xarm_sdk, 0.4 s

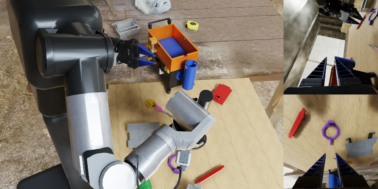R 272 -293 74, 17 22 -96, -79 61 0, 35. L 312 -3 217, 44 -88 14, -11 -21 -97, 28. Camera -108 -718 895, 32 61 -73, 89 -46 0
right.set_servo_cartesian([271.7, -292.5, 74.4, 179.7, 16.0, -128.0])
right.set_gripper_position(285)
left.set_servo_cartesian([312.3, -3.3, 216.9, -81.7, -10.8, -155.0])
left.set_gripper_position(232)

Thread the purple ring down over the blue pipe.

right.set_servo_cartesian([261.5, -303.2, 69.3, 180.0, 15.1, -129.4])
right.set_gripper_position(275)
left.set_servo_cartesian([306.5, -6.0, 251.3, -76.8, 5.4, -159.5])
left.set_gripper_position(230)
